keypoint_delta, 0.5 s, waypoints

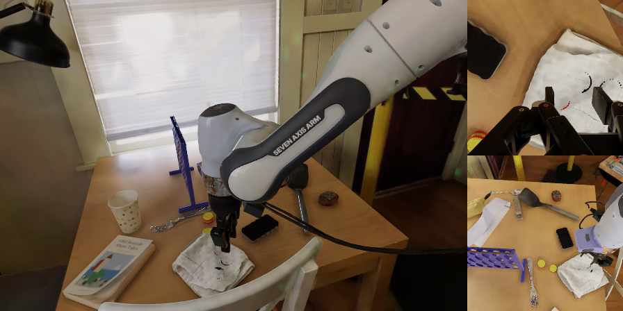R -46 514 521, -1 100 3, -31 3 -95, 45. Camera 595, -3 47 88, 100 7 0

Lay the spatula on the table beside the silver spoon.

R616499594509500495452496547
